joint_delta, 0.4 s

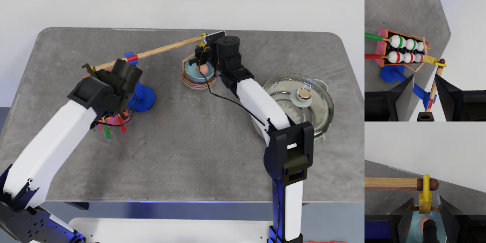R joints 19 126 108 -3 -4 -2, 618 -82 194, 85 35 -40, 39 -92 0, 39. L joints -30 95 99 -65 -41 -150, 391 210 262, 62 40 -68, 50 48 73, 36. Camera -6 -1 852, 45 -1 -89, 1 -100 2

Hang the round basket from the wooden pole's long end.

R501477469499502505501 L500500500500500500501
